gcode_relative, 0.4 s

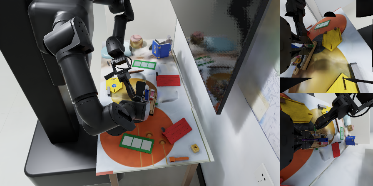R 302 -47 76, 21 68 -70, 96 -29 0, 8. L 240 20 62, 34 -56 -75, 27 83 -49, 13. Camera 194 -895 1032, 7 70 -71, 100 -9 0

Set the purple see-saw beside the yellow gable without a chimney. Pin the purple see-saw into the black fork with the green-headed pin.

T1 G91 G1 X-0.1 Y0.0 Z-3.4 A0.0 B0.0 C0.0 S0.0
T2 G91 G1 X0.0 Y0.0 Z0.0 A0.0 B0.0 C0.0 S0.0
